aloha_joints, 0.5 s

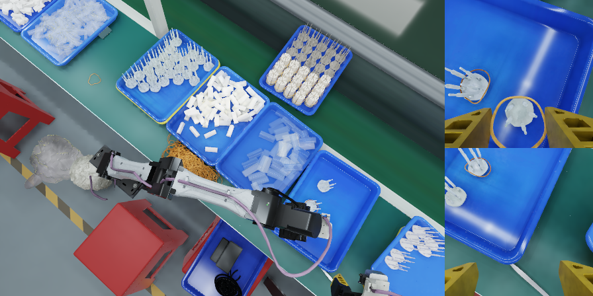R joints -8 39 39 -57 -23 -31, 189 -362 160, 55 32 -77, 50 -87 0, 62. L joints -69 145 139 -46 -3 -4, 237 -190 123, 28 -56 -78, -89 -45 0, 41. Camera 92 3 947, 21 16 -96, 62 -78 0
[-1.208, 2.535, 2.433, -0.795, -0.061, -0.078, 0.43, -0.144, 0.675, 0.679, -0.998, -0.405, -0.542, 0.65]

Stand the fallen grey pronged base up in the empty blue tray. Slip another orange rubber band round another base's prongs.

[-1.211, 2.532, 2.295, -0.663, -0.069, -0.085, 0.40, -0.144, 0.675, 0.679, -0.998, -0.405, -0.542, 0.66]
